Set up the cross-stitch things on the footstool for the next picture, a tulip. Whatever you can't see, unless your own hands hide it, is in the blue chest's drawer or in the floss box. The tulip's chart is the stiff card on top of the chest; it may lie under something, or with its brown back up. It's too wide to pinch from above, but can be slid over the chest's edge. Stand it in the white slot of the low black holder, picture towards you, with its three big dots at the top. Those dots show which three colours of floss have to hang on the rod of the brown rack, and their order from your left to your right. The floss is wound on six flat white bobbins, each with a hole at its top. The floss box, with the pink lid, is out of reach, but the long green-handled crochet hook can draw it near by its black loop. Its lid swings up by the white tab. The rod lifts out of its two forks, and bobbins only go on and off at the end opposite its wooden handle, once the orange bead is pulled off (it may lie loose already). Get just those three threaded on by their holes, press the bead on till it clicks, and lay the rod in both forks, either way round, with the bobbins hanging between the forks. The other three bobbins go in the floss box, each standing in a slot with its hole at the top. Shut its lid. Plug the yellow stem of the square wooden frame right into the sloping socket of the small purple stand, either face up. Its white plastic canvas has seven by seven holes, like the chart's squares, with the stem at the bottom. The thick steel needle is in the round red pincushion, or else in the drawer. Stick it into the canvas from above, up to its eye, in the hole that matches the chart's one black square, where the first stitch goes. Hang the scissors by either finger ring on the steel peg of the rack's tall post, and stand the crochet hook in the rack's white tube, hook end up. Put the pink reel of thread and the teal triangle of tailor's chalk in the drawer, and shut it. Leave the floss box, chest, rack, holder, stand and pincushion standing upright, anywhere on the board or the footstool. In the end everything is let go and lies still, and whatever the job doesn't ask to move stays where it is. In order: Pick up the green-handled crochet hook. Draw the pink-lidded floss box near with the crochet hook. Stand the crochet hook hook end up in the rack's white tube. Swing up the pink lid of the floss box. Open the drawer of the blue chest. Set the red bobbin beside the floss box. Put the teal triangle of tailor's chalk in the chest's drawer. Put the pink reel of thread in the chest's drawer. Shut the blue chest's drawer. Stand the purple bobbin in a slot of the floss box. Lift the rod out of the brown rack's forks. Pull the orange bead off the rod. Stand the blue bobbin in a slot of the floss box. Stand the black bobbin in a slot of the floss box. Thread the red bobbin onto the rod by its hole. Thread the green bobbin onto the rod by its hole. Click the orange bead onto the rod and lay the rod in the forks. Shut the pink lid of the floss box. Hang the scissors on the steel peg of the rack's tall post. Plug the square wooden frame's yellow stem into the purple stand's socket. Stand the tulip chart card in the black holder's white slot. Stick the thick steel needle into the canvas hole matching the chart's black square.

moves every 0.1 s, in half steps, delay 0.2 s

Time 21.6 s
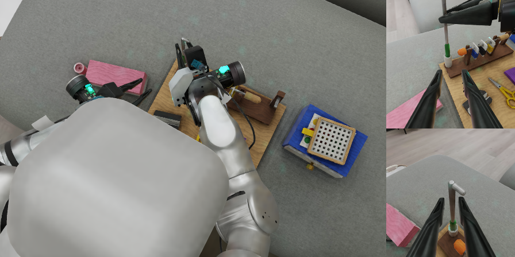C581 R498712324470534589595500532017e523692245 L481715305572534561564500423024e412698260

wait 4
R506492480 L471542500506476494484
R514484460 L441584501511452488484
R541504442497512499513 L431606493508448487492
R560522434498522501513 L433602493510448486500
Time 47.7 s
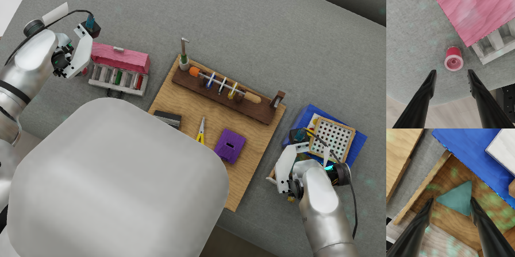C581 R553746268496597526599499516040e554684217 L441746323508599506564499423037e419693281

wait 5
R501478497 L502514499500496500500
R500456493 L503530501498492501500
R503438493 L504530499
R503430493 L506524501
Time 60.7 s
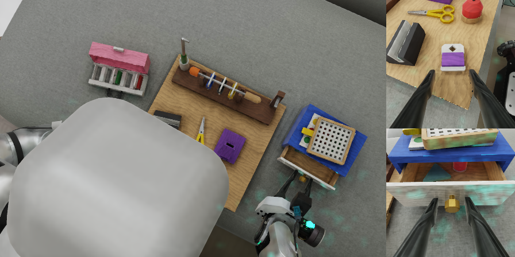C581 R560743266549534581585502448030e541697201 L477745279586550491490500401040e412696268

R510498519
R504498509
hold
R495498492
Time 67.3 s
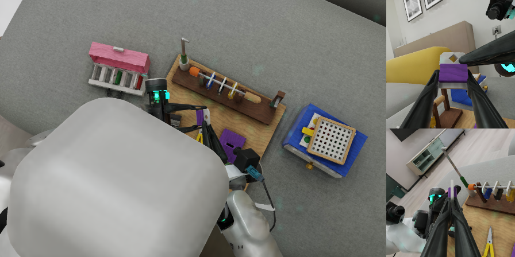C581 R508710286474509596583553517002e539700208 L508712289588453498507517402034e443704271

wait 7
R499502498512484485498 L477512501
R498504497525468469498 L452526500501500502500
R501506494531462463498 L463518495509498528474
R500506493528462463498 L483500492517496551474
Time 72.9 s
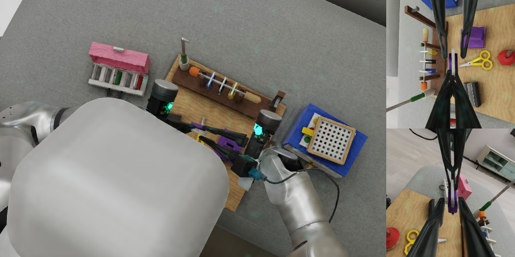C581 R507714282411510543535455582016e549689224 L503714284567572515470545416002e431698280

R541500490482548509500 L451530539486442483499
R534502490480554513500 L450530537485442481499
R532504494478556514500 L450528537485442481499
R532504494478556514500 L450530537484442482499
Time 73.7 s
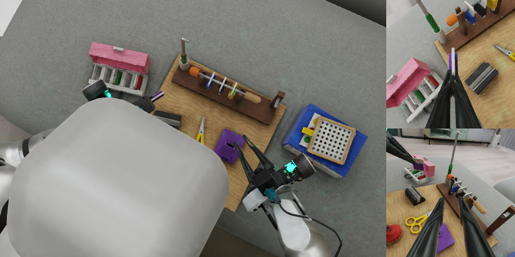C581 R524713278455516588586481548016e553687204 L483725301555561557557522421002e418701263

R529502493480554513500 L454528535484442479499
R529502493480554513500 L455534537487442480499
R529502493481554515500 L456540538487444480499e547518462
R514500496489530509500 L473544525490464488499e547516469
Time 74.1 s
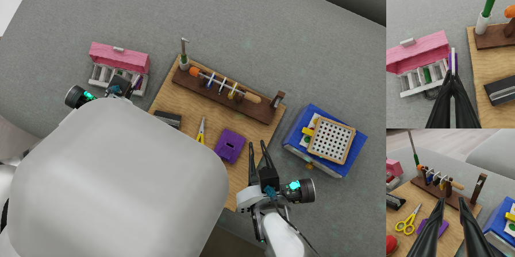C581 R532714277493528596599494508016e551687200 L472731310535561571588504453002e421703256

R500500500499506503500 L489546509494482494499
Re488510493 L499524506498494497499
Re488510493 L501504502
hold
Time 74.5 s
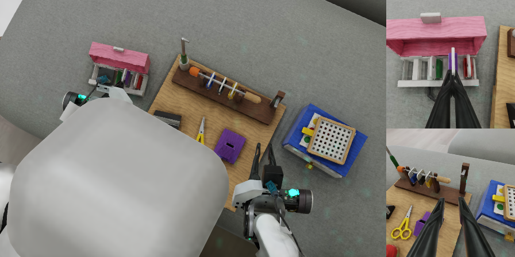C581 R535714276510534594599499490016e550689199 L467740314523563574596495474002e428706251

hold
hold
hold
hold
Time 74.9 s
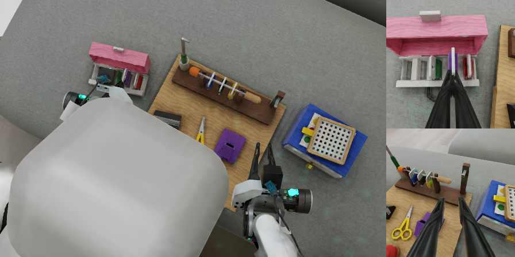C581 R535714276509534594599500490016e549690198 L467740314523563574596495474002e428706251

hold
hold
L500506500502500496499
L500512500504498495499
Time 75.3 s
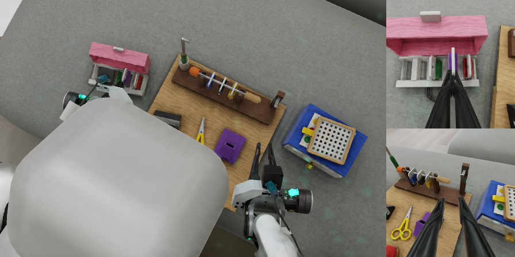C581 R535714276510534594599500490016e549690198 L467740314523563574596495474002e428706251

L499520498
L502522499
L501518502
L501518502
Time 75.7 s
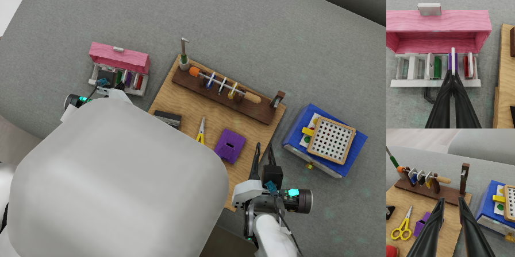C581 R535714276510534594599500490016e549690198 L467743314524561575596493475002e429706251

L501510502500500500514
L500502500500500500513
L500500500500500500508
hold
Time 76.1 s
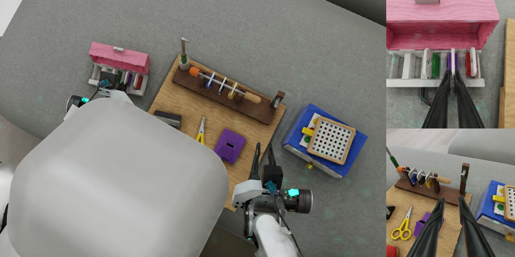C581 R535714276510534594599500490016e549690198 L467745314524561575596493475010e430707251

hold
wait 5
R544514488498524501500 L503484483502506503513
R592530476498548501500 L505468468504512507513
R560522482499530498500 L536466471514532517507
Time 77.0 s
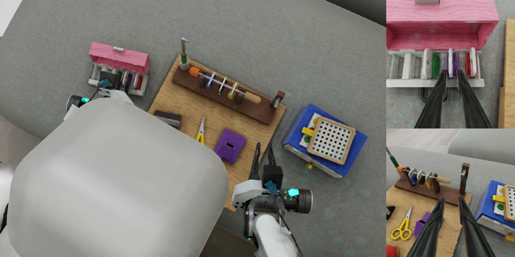C581 R537715276513534593599500486016e548690198 L468745314525561575596493474017e430706251

R513506494500506500500e483512489 L566466483522550526500
Re482514490 L577466490525554527500
L577468493526554526500
L578472492525556527500
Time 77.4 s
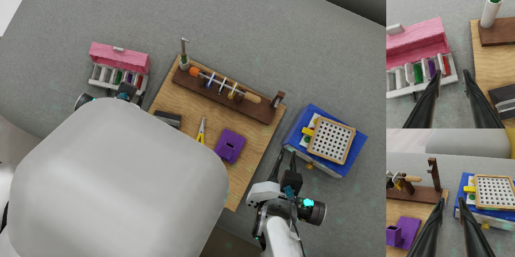C581 R546718273528534590595500470016e546692195 L479737309538556573583514446027e428706254

L577476490525554527500
L576478491526554526500
Re481514493 L576482491526554528500
Re478516493 L576486491526554528500
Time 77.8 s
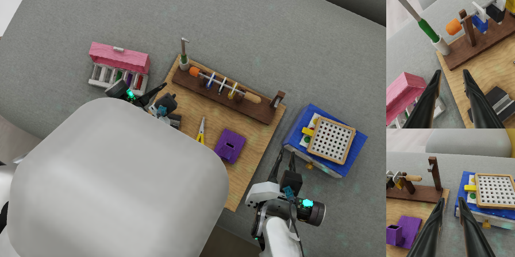C581 R546718273528534590595500470016e545692195 L494732307554553565554537425027e431706262

L578488492526554526500
L578492492526554526500
L577496490525554527500
L577498490525554527500
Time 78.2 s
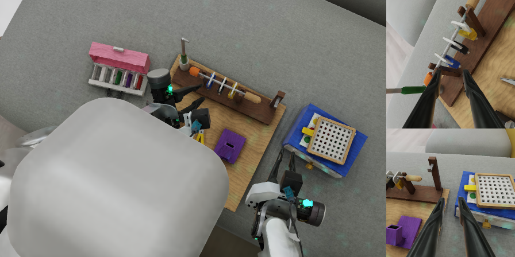C581 R546718273528534590595500470016e543694194 L510730304567555550511559420027e440703272

Re480514494 L577500490526554526500
Re482512495 L546498496517530515500
L514494500505506504500
hold
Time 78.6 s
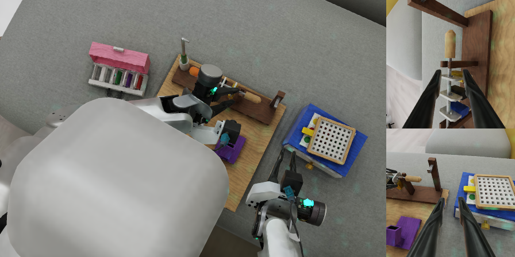C581 R546718273528534590595500470016e541695193 L525730302572561534471570435027e452698279

hold
hold
hold
hold
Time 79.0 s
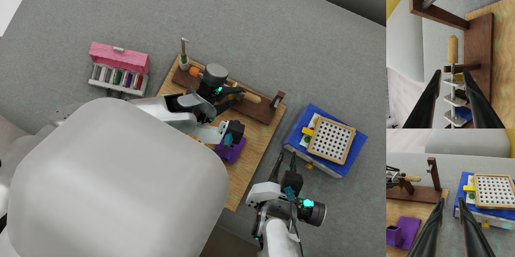C581 R546718273528534590595500470016e541695193 L526730302571562533469570436027e454697280

hold
L512510504
L524520511502502499500
L524518511
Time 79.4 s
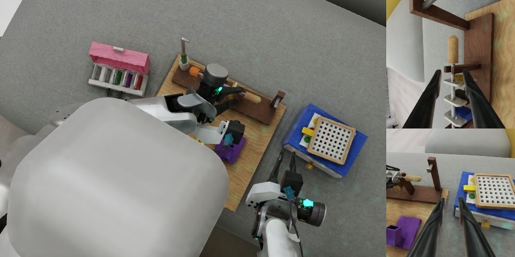C581 R546718273528534590595500470016e541695193 L527730302571562533469570436027e455697279

L518514510
L513508506
L507504503
L503502501500500500473
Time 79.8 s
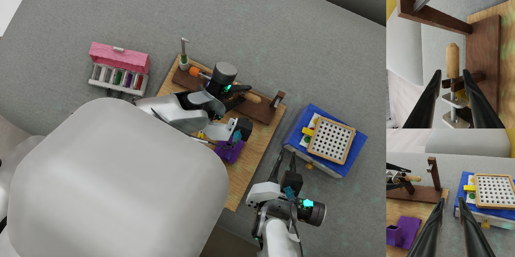C581 R546718273528534590595500470016e541695193 L531734304572561533469571436027e461694279

L501500502500500500473
L500500500500500500488
L498500501500500500488
L498500501500500500488
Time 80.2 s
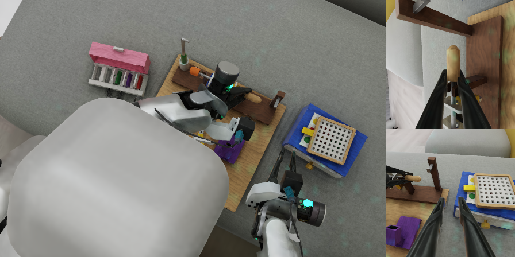C581 R546718273528534590595500470016e541695193 L532734304572561533469571436012e463694278

hold
L498492501
L498484501
L500476500
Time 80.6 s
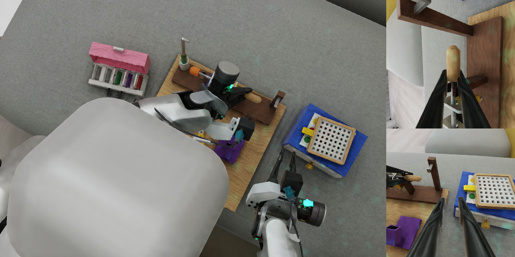C581 R546718273528534590595500470016e541695193 L532734304572561533469571437012e462694278

L500470500
L499482503
L499496503
hold
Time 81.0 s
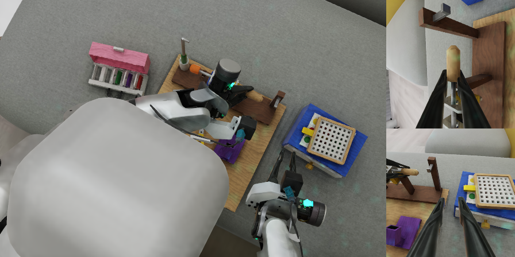C581 R546718273528534590595500470016e541695193 L532729304572561533469571437012e460694280

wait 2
R480504506509474496510 L487470487499506498490
R459506510519448492510 L475442473499512498490
R455510508521442491505 L465442465502516499490
R456508510521440489500 L461446459502518499490
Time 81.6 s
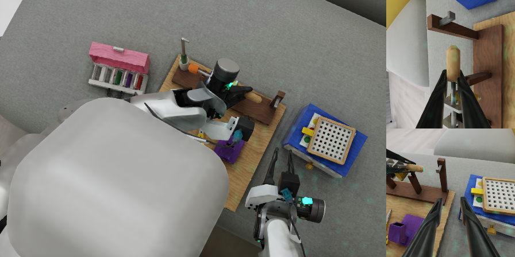C581 R543718274516529595599499484023e541695193 L530724302573561530467571437012e457695281

R456508510521440489500 L455476453500522500490
R456506510522440490500 L450504449500524500490e441496515
R454506511523440492500 L453536450501522502490e446494512
R454506511523442492500 L458552458503520501490
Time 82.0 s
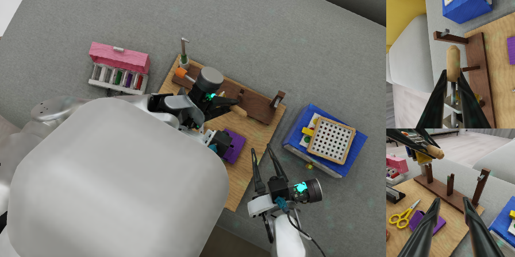C581 R531721276467512594593489534026e544695199 L520717291578561517457571444012e445697283

R456506510522442490500 L476534475500512500490
R456506510522440490500 L493510493
R475502509514466496500
R496498508504494499500
